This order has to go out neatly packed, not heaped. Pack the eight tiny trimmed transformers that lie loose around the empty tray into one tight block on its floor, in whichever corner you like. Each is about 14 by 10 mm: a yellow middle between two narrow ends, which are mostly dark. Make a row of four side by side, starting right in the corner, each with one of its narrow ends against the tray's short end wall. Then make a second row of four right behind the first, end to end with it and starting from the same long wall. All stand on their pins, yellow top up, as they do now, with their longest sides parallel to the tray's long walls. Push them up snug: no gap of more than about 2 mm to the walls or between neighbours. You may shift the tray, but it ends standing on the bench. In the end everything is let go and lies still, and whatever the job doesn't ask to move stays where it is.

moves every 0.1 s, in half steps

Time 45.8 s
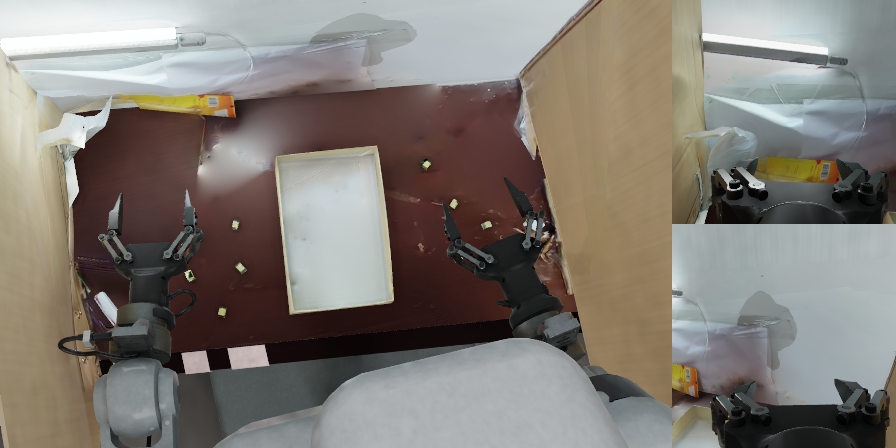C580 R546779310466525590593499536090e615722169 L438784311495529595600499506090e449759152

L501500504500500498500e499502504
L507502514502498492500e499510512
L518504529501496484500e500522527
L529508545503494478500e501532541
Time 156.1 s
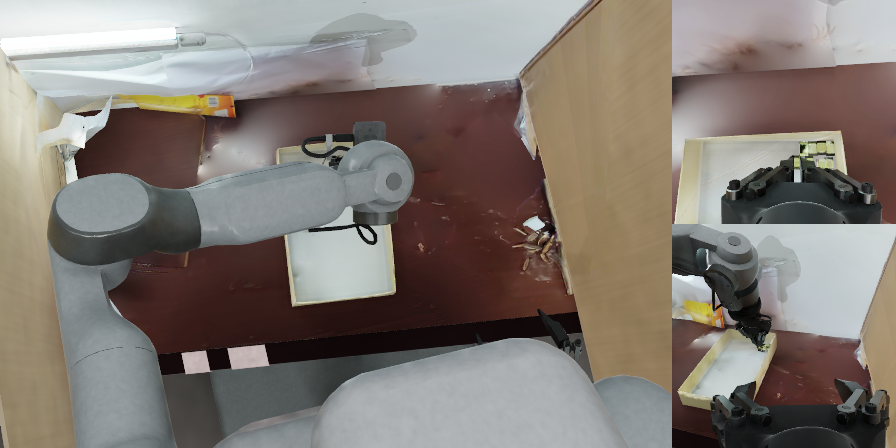C580 R556783266468551580593503535090e612667166 L507833332489593534599510506008e434729285

L513500499498500498506
L506500499498500498506
Le499512494
Le499512494
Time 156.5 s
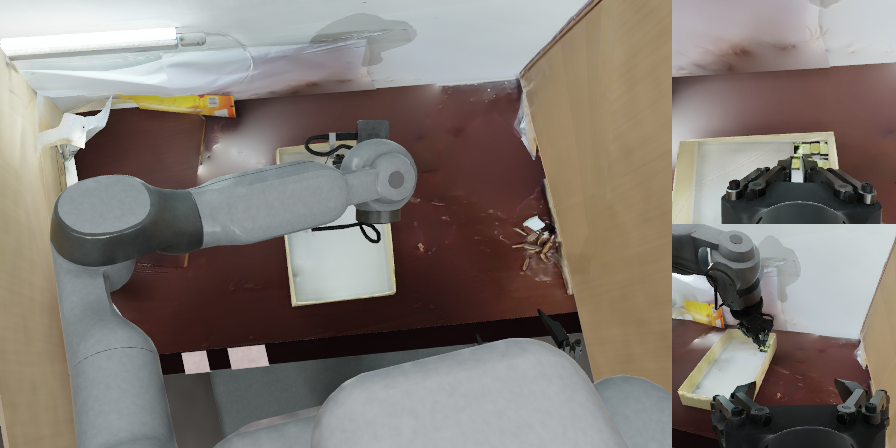C580 R556783266468551580593503535090e612667166 L508833332490594534599509506013e435729284

hold
hold
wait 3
L501486494
L500474490
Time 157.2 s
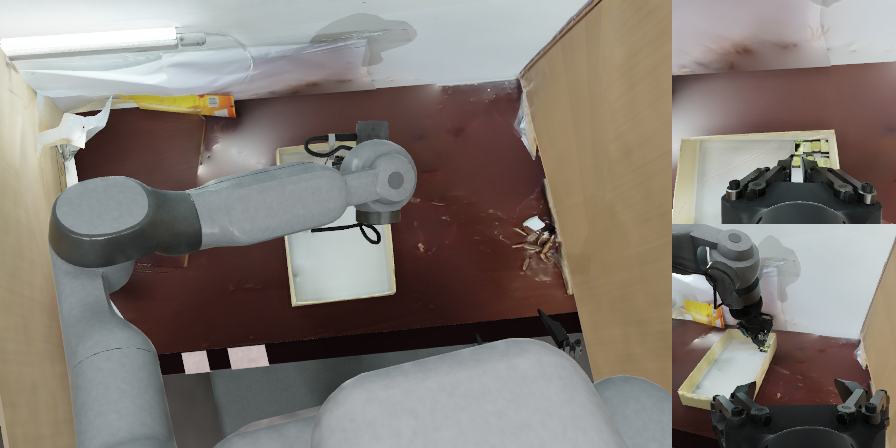C580 R556783266468551580593503535090e612667166 L508832331490594534599509506013e434730284

L492478492496500501500
L480488496493500503500
L475498501491500502500
L477504501491500502500
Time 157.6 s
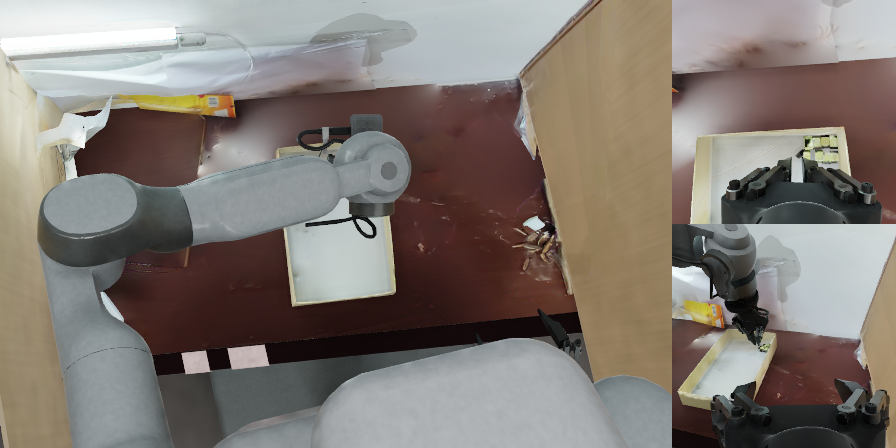C580 R556783266468551580593503535090e612667166 L505830330489595529599510505013e432728284

L486516507
L494526507
L504520501
L511508496
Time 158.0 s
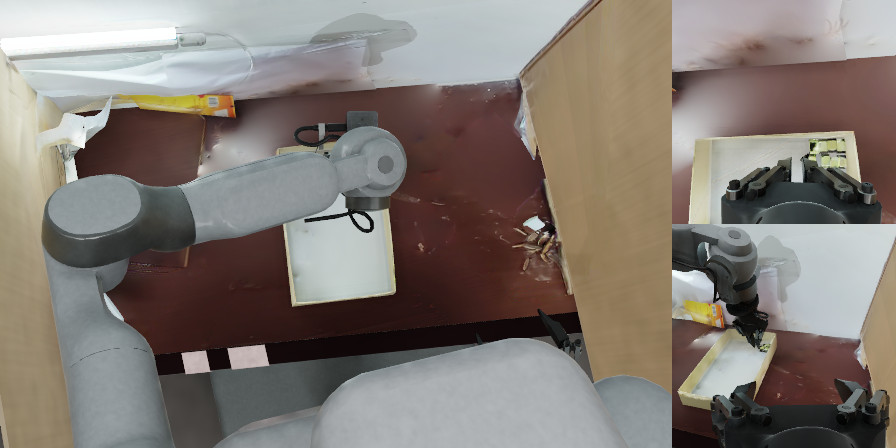C580 R556783266468551580593503535090e612667166 L504833331488595528599511506013e433729284

L515500499
L513500499
L506500499
L502502498
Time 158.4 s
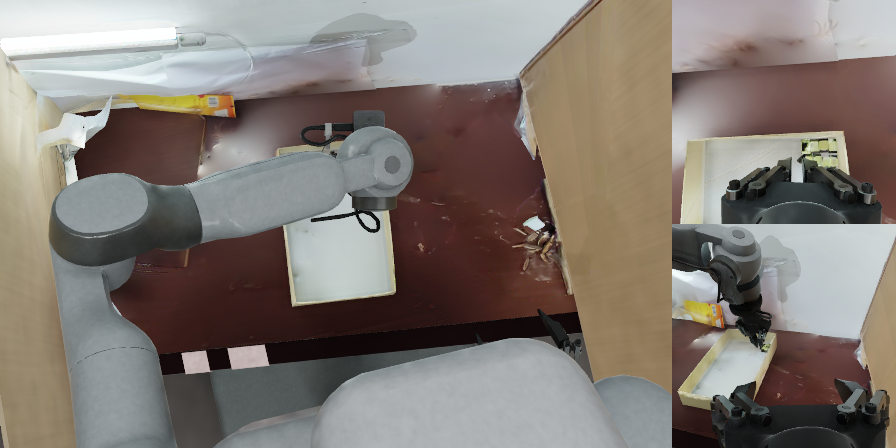C580 R556783266468551580593503535090e612667166 L506833331488595528599511505013e434729285

L497500493495516503487
L492496490492534507487
L491494494494538507494
L493496494496538507500e493484505
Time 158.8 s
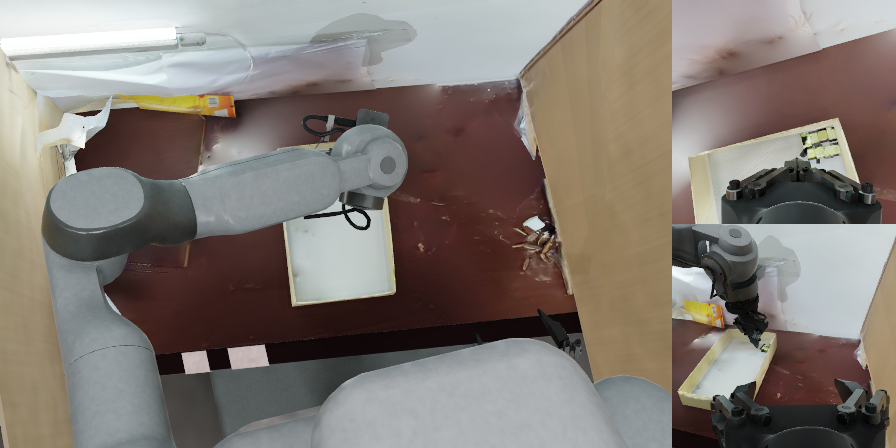C580 R556783266468551580593503535090e612667166 L505833330490596526597515482000e433725286

L498498491496538507500
L500498490495538505500
L500498492495540503500
L498498491497540503500
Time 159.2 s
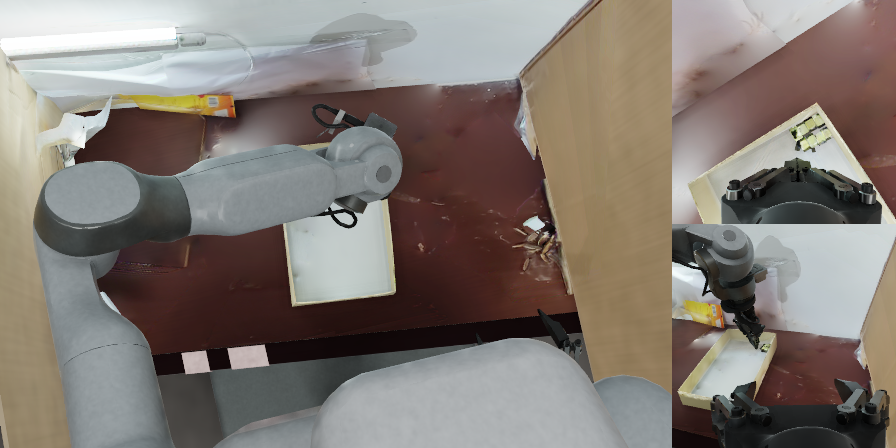C580 R556783266468551580593503535090e612667166 L505832328495597525587516454000e433721287

L498500491497538503500e508448520
L502502492497538503500e517438524
L498498500499540504500
L499502494500540502500
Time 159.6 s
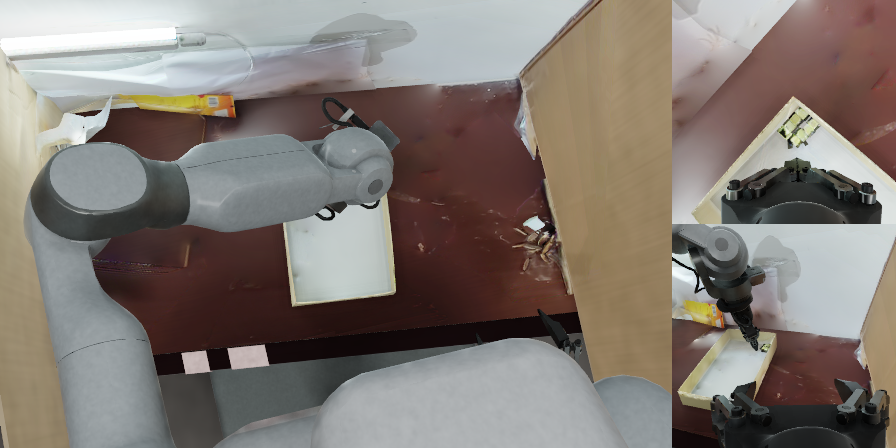C580 R556783266468551580593503535090e612667166 L506833327501597524571516431000e434711291

L501502494500540502500e519444516
L502502492500540502500e523444515
L498500498504540501500
L499502496504540499500
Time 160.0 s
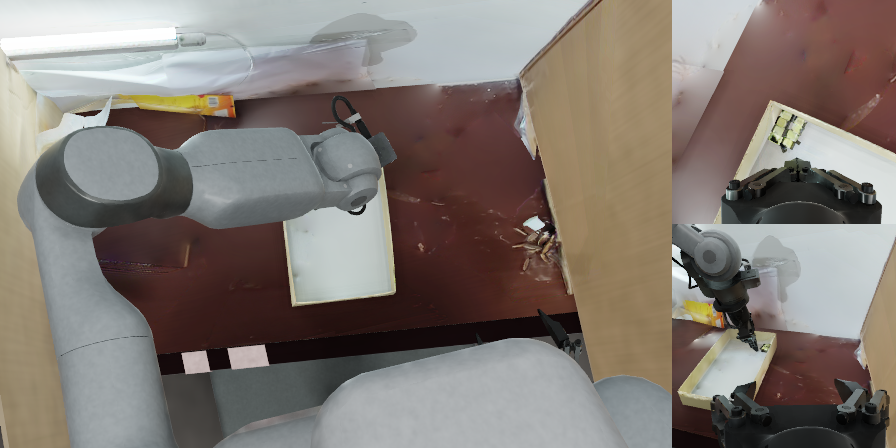C580 R556783266468551580593503535090e612667166 L506833326508597524548517414000e437702293

L502502492502540498500
L501502494502538498500e515464507
L501502496504538499500e511470505
L501502496506540499500
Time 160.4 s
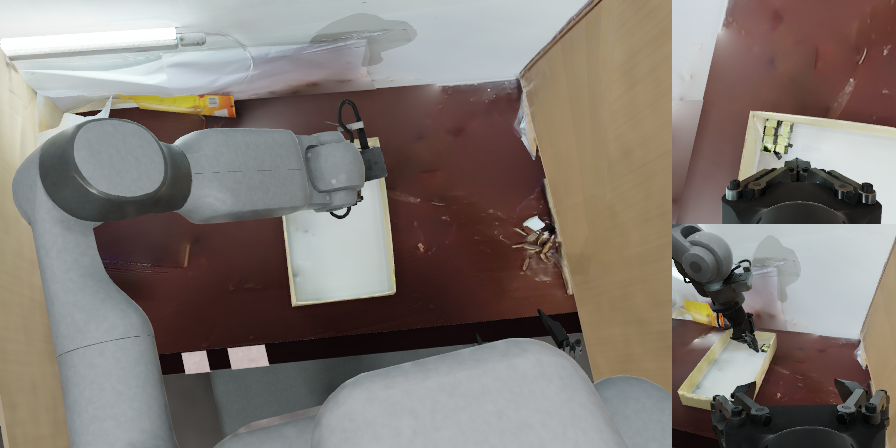C580 R556783266468551580593503535090e612667166 L507834326517596523521520404000e439696294

L499502494502522498500
L497502495
hold
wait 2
L516500503509510504500
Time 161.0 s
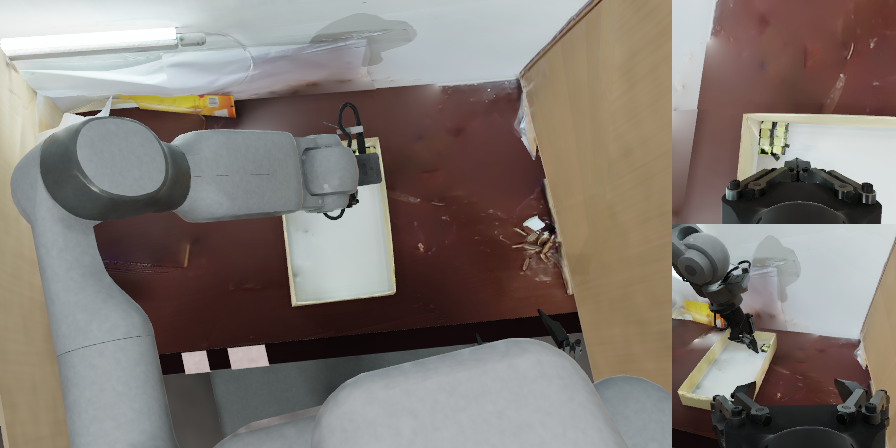C580 R556783266468551580593503535090e612667166 L507834326518595524515522403000e440696294

L531498507521518507500
L540502503523520507500e512536501
L537508500521520509500
L524506503509512504500
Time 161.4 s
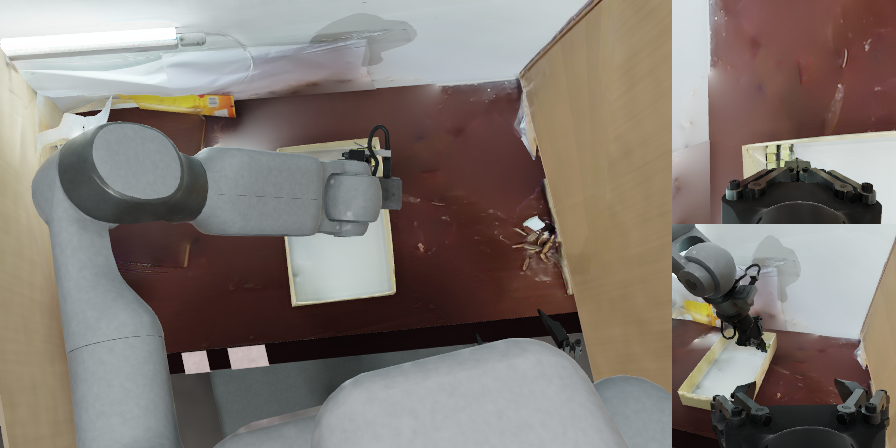C580 R556783266468551580593503535090e612667166 L513834328517592536500536407000e442701294

L514504503
L503500515
L501500513
L500500508
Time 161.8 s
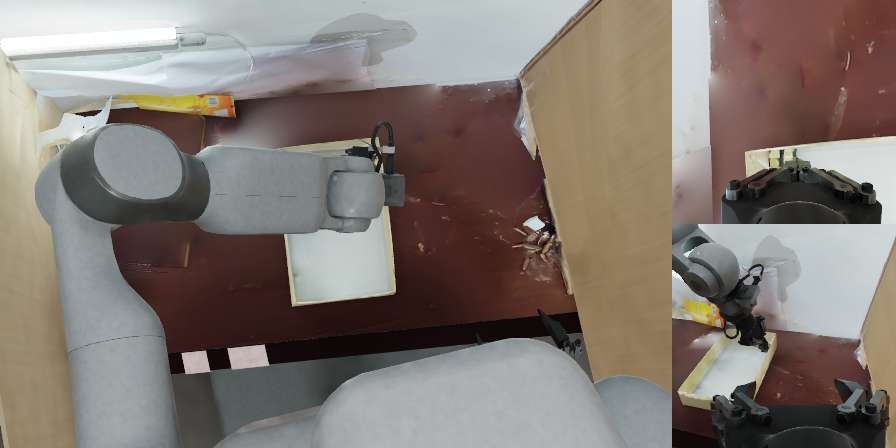C580 R556783266468551580593503535090e612667166 L514834330517592536499536407000e442702294

L503500503
L501498494
L499494487
L478480481486494497500
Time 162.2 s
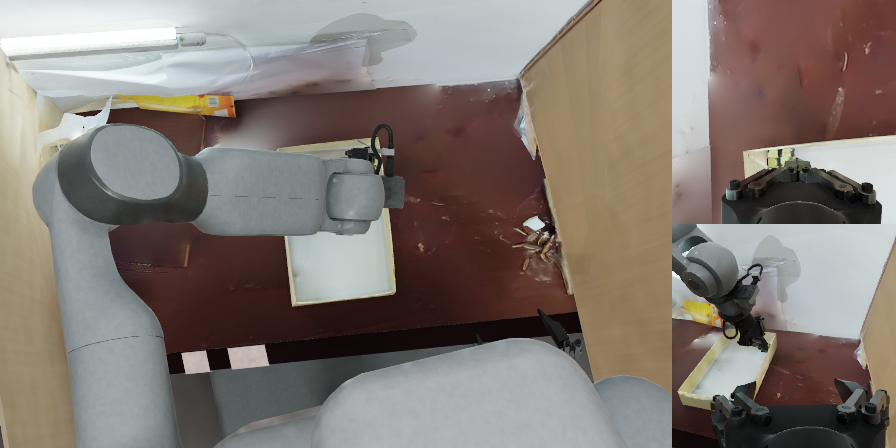C580 R556783266468551580593503535090e612667166 L514834329517592536499536407000e442702294

L457468480473490494500
L469472501484492497500
L492488507
L505500497
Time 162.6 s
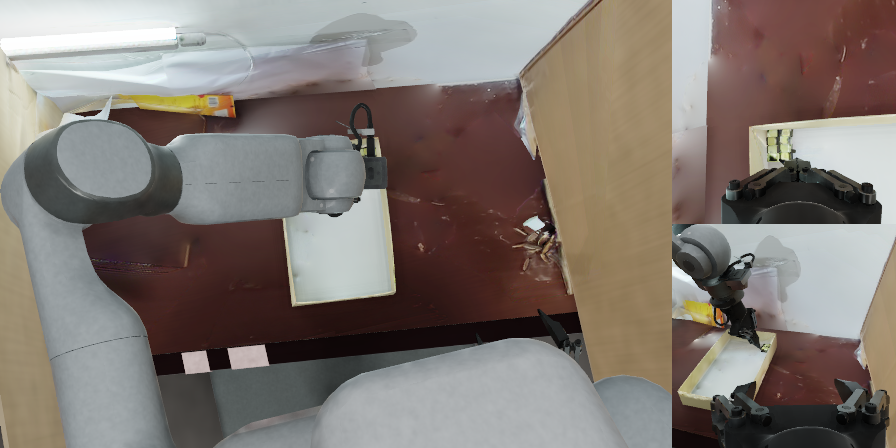C580 R556783266468551580593503535090e612667166 L508830327518595526504525403000e437696293

L503500497
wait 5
L514514503514506503500
L527524506529510506500
L528528496516508503500
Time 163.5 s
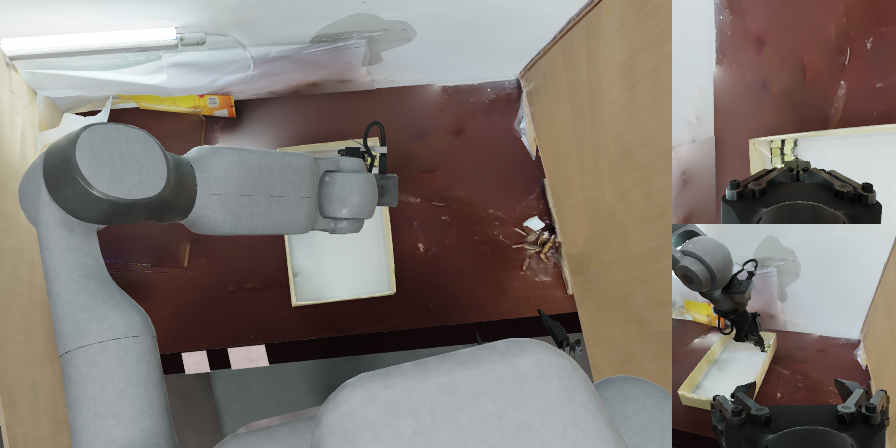C580 R556783266468551580593503535090e612667166 L512833328517592535500536407000e439700294

L519522498
L504508521
L500504518
L497502516
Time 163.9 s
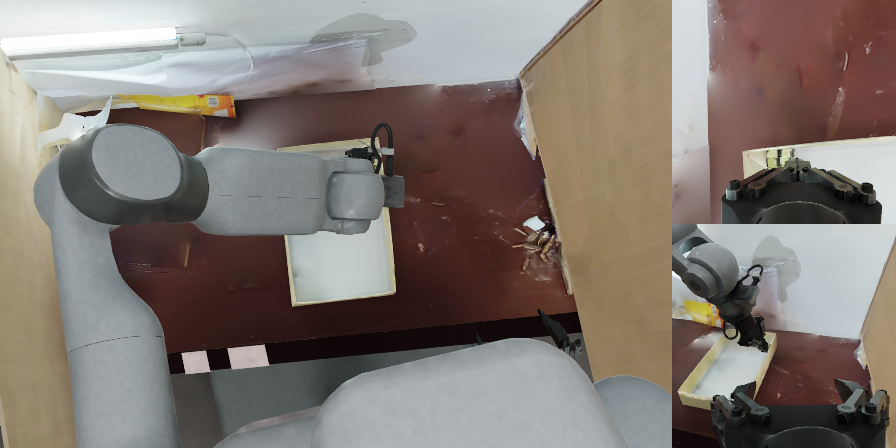C580 R556783266468551580593503535090e612667166 L514835329517592535499536407000e442702294

L497500514
L498500510
L498498508
L501498496
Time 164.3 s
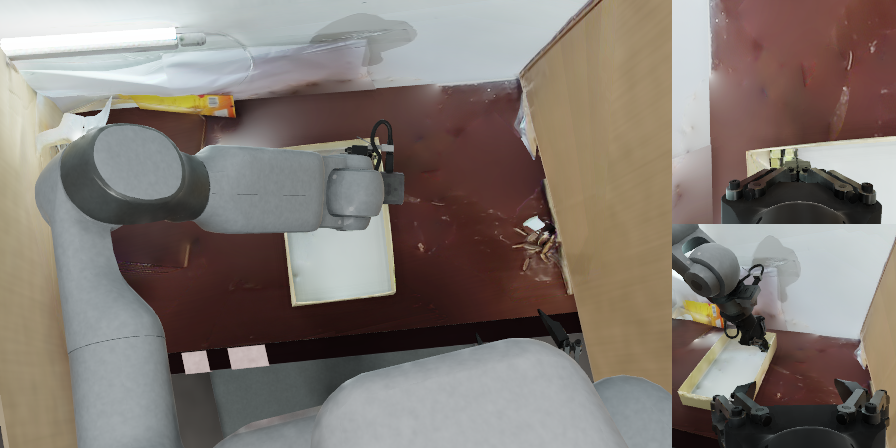C580 R556783266468551580593503535090e612667166 L514835330517592535499536407000e442702294

L503498488
L508500490
L511502498
L507500508
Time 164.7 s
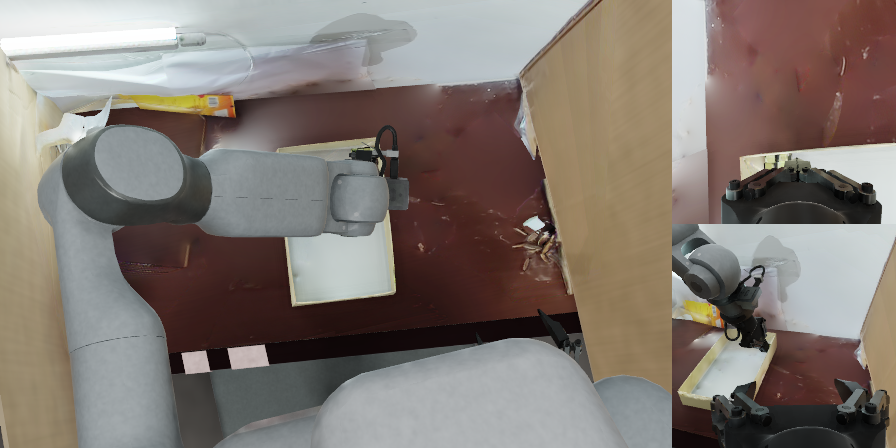C580 R556783266468551580593503535090e612667166 L515835328517592535499536407000e442703294

L501498513
L497498514
L499500514
L499500512
